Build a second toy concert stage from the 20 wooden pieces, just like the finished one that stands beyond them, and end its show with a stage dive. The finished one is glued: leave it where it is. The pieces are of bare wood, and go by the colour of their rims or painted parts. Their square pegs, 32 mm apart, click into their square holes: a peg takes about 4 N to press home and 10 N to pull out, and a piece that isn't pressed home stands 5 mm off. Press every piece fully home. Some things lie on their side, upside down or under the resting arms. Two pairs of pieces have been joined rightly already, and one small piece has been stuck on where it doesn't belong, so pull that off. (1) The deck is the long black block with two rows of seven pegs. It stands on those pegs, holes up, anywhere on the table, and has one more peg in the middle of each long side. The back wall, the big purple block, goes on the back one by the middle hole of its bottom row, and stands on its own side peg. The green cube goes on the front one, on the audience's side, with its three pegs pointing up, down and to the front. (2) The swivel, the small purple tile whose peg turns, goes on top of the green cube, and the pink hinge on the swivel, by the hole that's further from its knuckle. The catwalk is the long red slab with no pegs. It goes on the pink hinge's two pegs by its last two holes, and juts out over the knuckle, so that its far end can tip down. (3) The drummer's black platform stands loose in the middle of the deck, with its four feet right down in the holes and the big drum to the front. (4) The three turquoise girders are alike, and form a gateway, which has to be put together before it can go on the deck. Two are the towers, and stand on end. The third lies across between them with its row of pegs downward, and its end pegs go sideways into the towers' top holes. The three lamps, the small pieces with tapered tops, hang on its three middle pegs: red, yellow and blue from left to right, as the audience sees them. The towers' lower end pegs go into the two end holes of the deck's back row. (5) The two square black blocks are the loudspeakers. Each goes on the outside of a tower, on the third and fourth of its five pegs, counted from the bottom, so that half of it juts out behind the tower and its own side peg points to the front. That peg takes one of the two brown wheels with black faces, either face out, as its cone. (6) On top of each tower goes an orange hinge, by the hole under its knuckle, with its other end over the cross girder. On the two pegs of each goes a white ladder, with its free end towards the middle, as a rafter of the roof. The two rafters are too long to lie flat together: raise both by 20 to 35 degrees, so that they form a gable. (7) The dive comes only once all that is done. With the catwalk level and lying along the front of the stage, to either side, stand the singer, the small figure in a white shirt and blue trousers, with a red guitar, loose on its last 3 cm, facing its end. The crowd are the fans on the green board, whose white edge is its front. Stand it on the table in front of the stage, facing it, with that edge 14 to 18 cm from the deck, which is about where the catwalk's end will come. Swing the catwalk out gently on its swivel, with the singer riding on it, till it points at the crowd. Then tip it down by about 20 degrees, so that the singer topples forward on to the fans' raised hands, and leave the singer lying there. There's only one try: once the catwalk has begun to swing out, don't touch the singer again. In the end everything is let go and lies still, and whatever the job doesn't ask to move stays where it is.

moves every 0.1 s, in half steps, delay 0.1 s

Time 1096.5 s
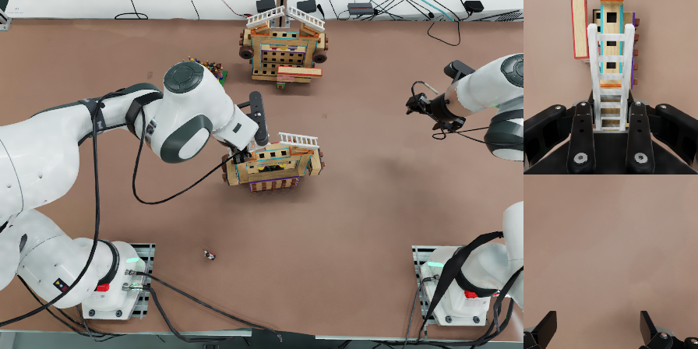C571 R613713369495596526586518451088e711634280 L484698337526597504514501401032e383590262

hold
hold
hold
hold
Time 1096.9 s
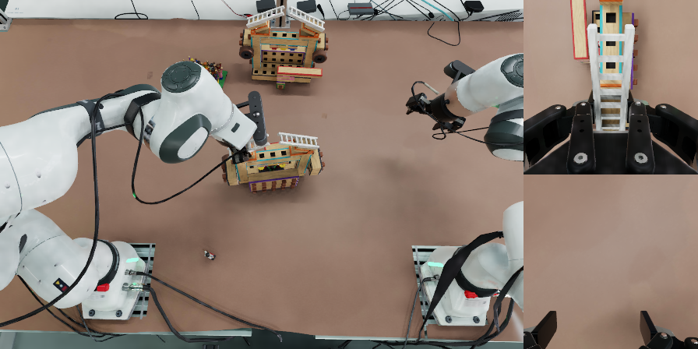C571 R613713369495596526586518451088e711634280 L484698337526596504513500401032e383590262

L500500500500500500519
L502498500500500500519
L502500500500500500519
L502498500500500500512
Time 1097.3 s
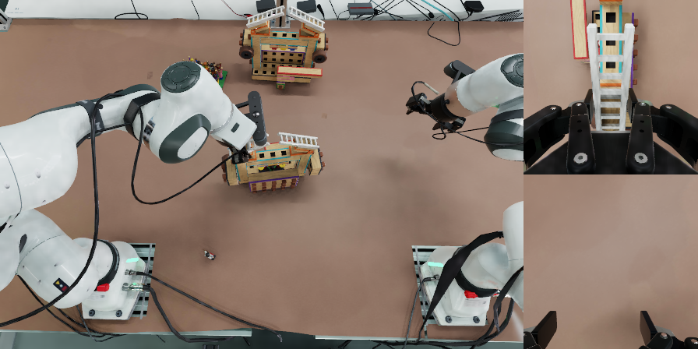C571 R613713369495596526586518451088e711634280 L483698337526596504514500401050e383590262

L504498500
L506498502
L508500502
L508500502
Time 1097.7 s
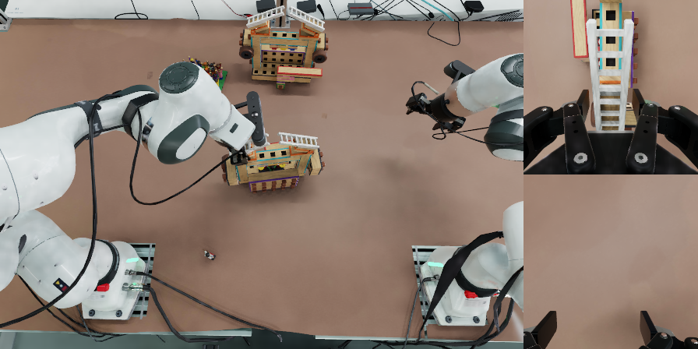C571 R613713369495596526586518451088e711634280 L483698337526596504513501401051e382590261

L508500502
L508500502
L508500502
L506500502
L506500504
L506500504
L506500504
L506500502
L504502502
L502496502
L498488500
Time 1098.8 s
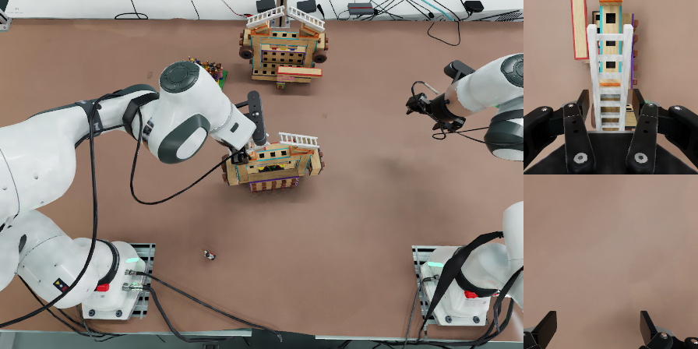C571 R613713369495596526586518451088e711634280 L484698337527596504513501401051e383590261

L494476500
L490468500
L486462500
L480458500
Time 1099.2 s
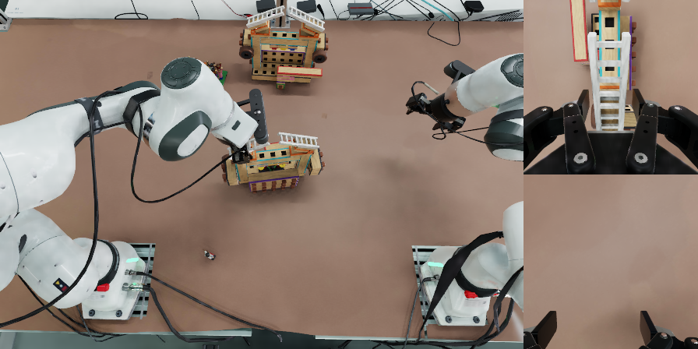C571 R613713369495596526586518451088e711634280 L485696337527596503513500401051e382590261

L476460498
L474462498
L476470498
L476474500
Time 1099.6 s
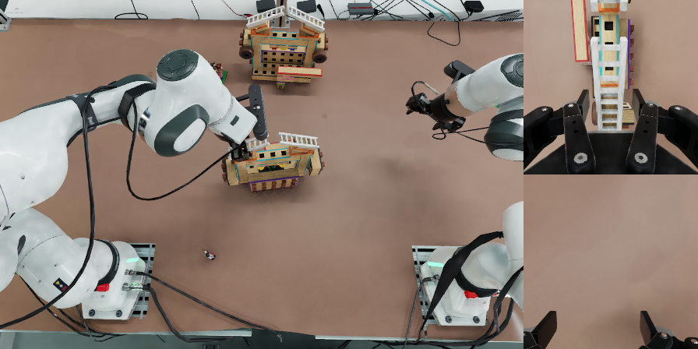C571 R613713369495596526586518451088e711634280 L484691337527596503513499401051e381590260

L478482500
L480488502
L482490502
L482492502
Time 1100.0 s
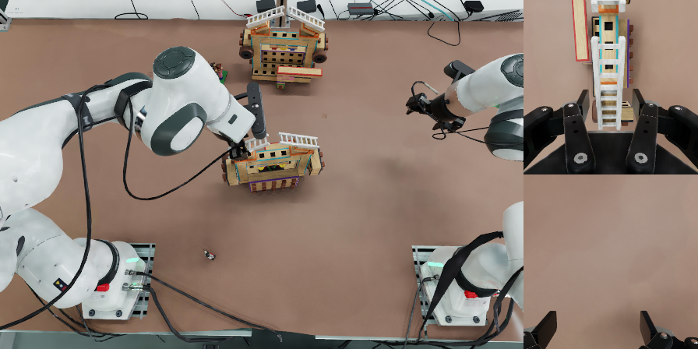C571 R613713369495596526586518451088e711634280 L484690337527596503513499401051e380590259

L482492502
L482492502
L484492500
L486494500
L490498498
L492502498
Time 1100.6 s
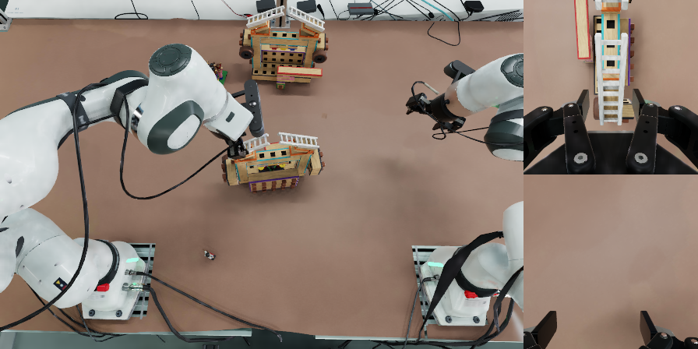C571 R613713369495596526586518451088e711634280 L482688337527596503513500401051e379590258

L494506498
L494506498
L498504500
hold
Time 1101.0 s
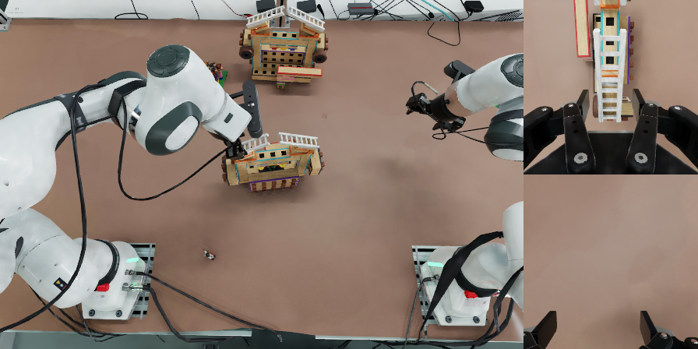C571 R613713369495596526586518451088e711634280 L481688337526596503514500401051e379591257

hold
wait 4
L486490516
L472478530502502498500
L443484566500502494500
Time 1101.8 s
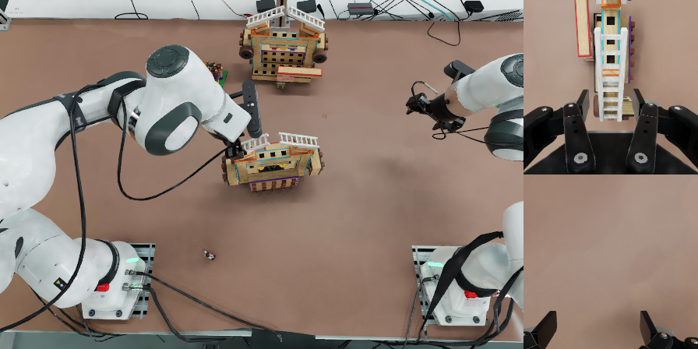C571 R613713369495596526586518451088e711634280 L481688338527596504514500401051e378591257

L421494595500504490500
L405510615498504486500
L403520621496504484500
L411526623496504480500
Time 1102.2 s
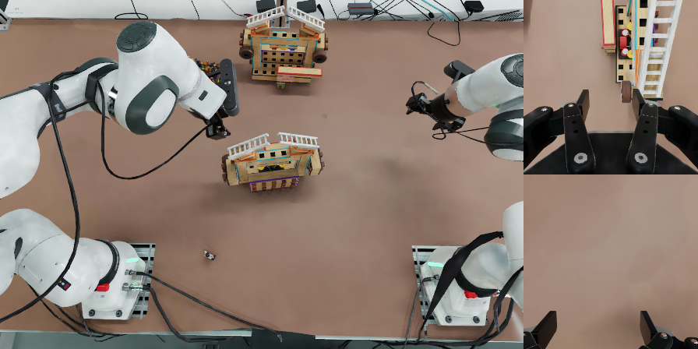C571 R613713369495596526586518451088e711634280 L468686352530595506512502401051e377590258

L419530627496504478500
L423534633496504476500
L427532639496504476500
L429528647498504474500
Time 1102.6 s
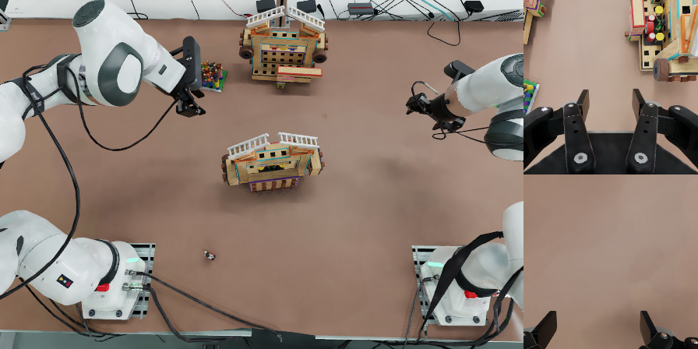C571 R613713369495596526586518451088e711634280 L451690370539592505511501401051e376590264

L431526651498504474500
L429526653498504476500
L427526655498506476500
L427526657498506476500
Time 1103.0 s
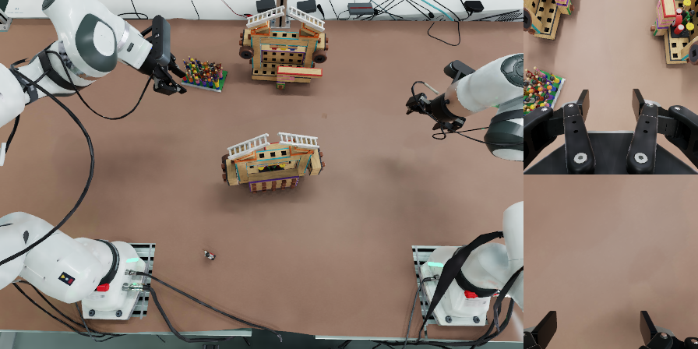C571 R613713369495596526586518451088e711634280 L434693391551586506510501401051e380592279

L427526659498506474500
L427536659498506474500
L427544661500506474500
L437576649500506476500
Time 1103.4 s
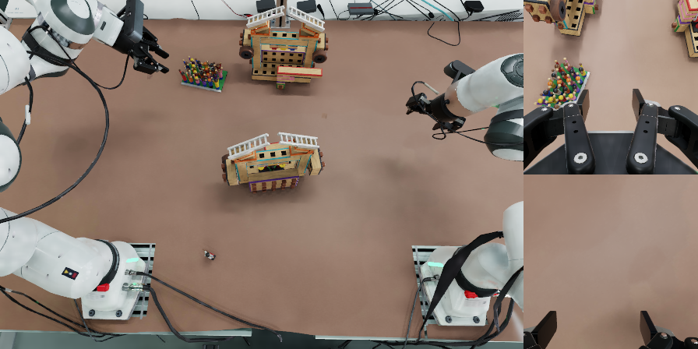C571 R613713369495596526586518451088e711634280 L421696408559581505509500400051e383596294

L445604638502506476500
L463636612502506476500
L477656592502506478500
L487662578502506482500
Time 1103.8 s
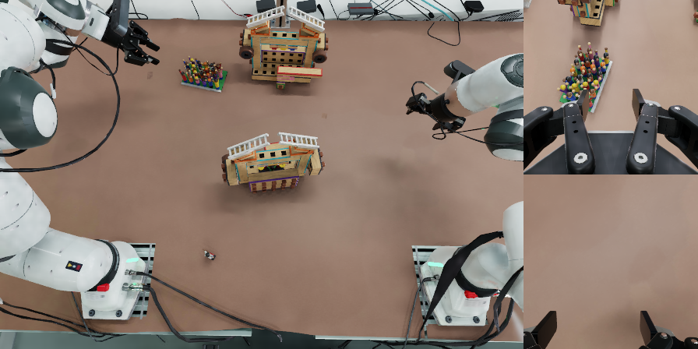C571 R613713369495596526586518451088e711634280 L410710424566575505508500400051e384607314

L493658570502506484500
L498638562502504488500
L498622558502502488500
L512594550504502490500
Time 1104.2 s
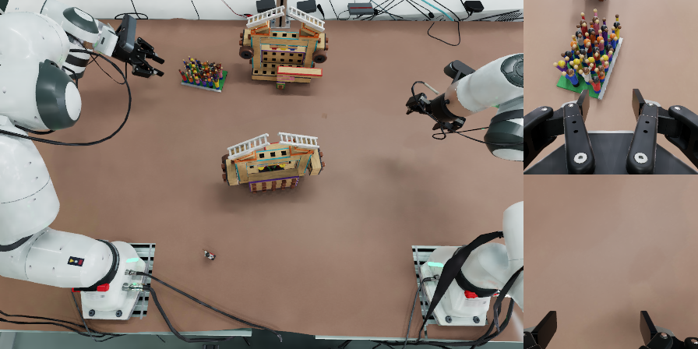C571 R613713369495596526586518451088e711634280 L406736431569572503506498400051e383622329

L526574544504500490500
L528546536504500492500
L524526530506500492500
L516512526506498492500
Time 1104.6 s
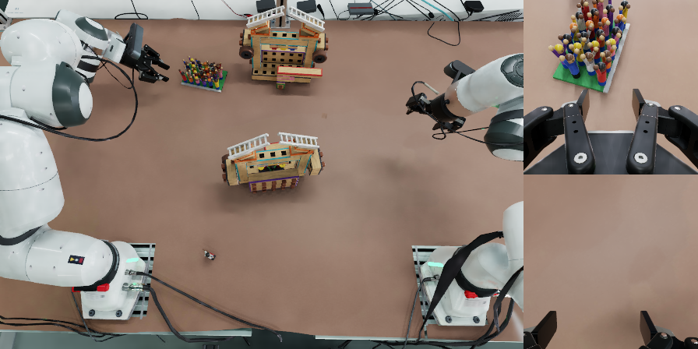C571 R613713369495596526586518451088e711634280 L408744433570572502505498400051e383629334

L510508522506498492500
L510508520504498492500
L510508520504498492500
L508510516504498494500
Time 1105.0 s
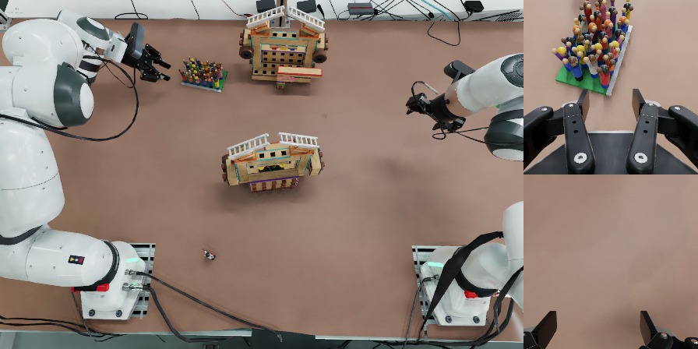C571 R613713369495596526586518451088e711634280 L409744435571571503506499400051e383630335

L506510512
L504508506
L502502504
hold
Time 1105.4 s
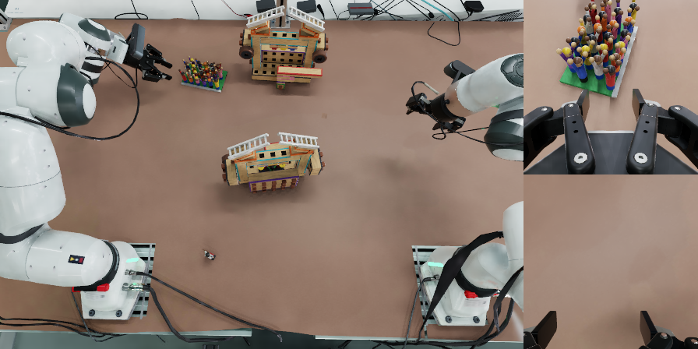C571 R613713369495596526586518451088e711634280 L409746436572569505506500400051e383631336

L500496498
L500496496
L500496496
L500496496
L500496496
L500496496
L500496496
L500496496
L512508496498500500481
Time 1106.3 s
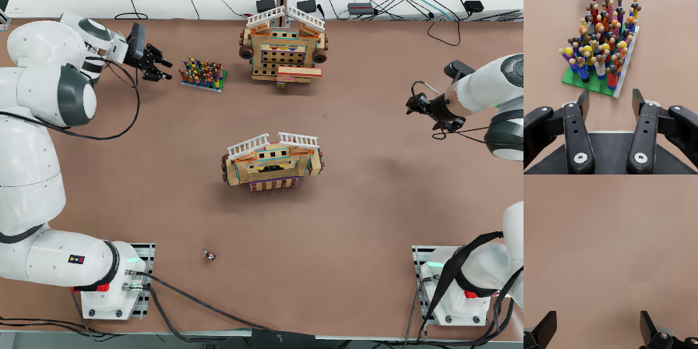C571 R613713369495596526586518451088e711634280 L409746437572569505506501400051e383632336

L524520496498500500481
L536534498498500500483
L544548498
L542556502
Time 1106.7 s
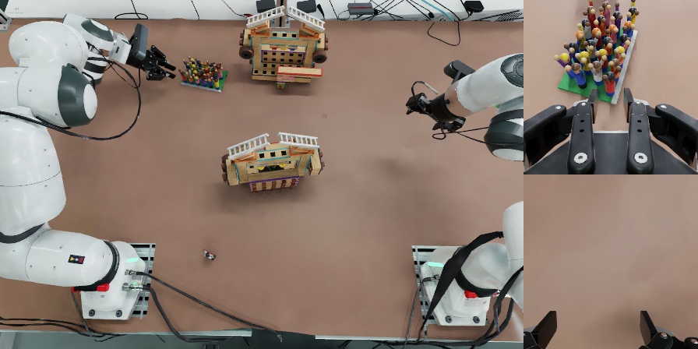C571 R613713369495596526586518451088e711634280 L413747436573568504505500400032e383633337

L538556506
L530548508
L522540510
L512528512
